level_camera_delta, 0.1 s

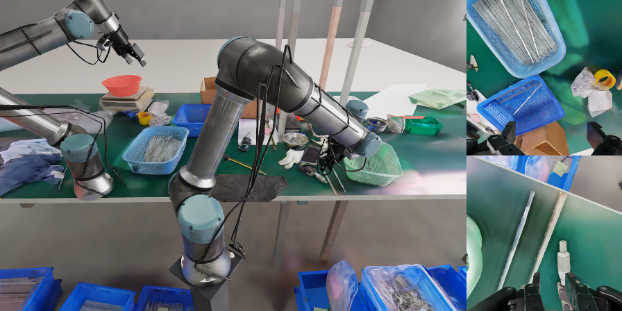R 398 647 868, -9 98 20, -93 -2 -36, 34. L -423 280 1147, 28 87 40, -83 2 55, 87. Camera 706, 0 56 83, 100 0 0

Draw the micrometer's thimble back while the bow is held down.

R483514492505489500501
